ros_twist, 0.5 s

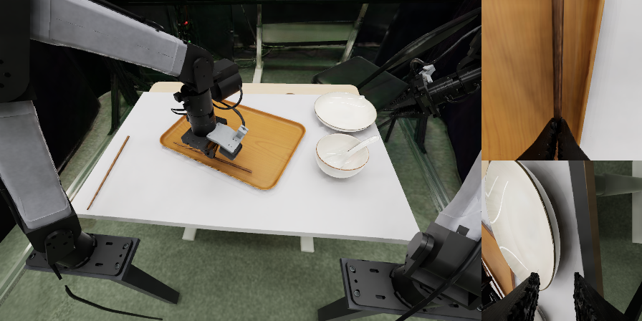R 439 -394 54, 18 69 -71, -19 -68 -71, 29. L 265 92 33, -2 1 -100, -93 37 2, 4. Camera -98 -54 465, 62 11 -78, 11 -99 -6

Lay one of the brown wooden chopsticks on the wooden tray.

right_twist: {linear: {x: 0.000, y: 0.000, z: 0.000}, angular: {x: 0.00, y: 0.00, z: 0.00}}
right_gripper: {position: 0.029}
left_twist: {linear: {x: 0.002, y: -0.001, z: -0.014}, angular: {x: 0.00, y: -0.01, z: 0.01}}
left_gripper: {position: 0.017}
